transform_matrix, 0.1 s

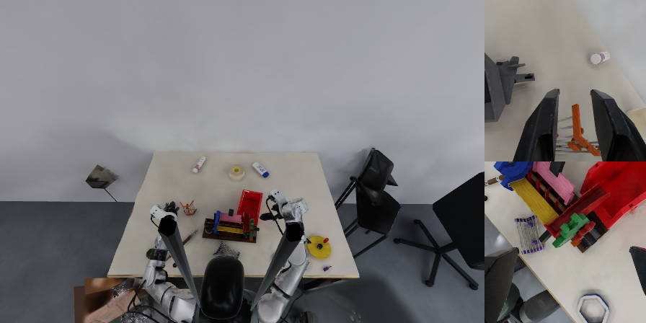R 348 -142 263, 17 60 -78, 68 -64 -35, 82. L 423 339 152, 88 27 -38, 47 -61 64, 25. Camera -49 -47 1061, 65 3 -76, 6 -100 1
right matrix: 0.711 0.682 0.171 0.348 0.471 -0.643 0.604 -0.142 0.522 -0.349 -0.778 0.263; gripper: 0.082
left matrix: 0.061 0.465 0.883 0.423 0.748 -0.608 0.268 0.339 0.661 0.644 -0.385 0.152; gripper: 0.025

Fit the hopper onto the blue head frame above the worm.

right matrix: 0.712 0.681 0.172 0.348 0.470 -0.643 0.604 -0.142 0.522 -0.349 -0.778 0.262
left matrix: 0.041 0.556 0.830 0.411 0.774 -0.543 0.326 0.356 0.632 0.629 -0.453 0.127; gripper: 0.027
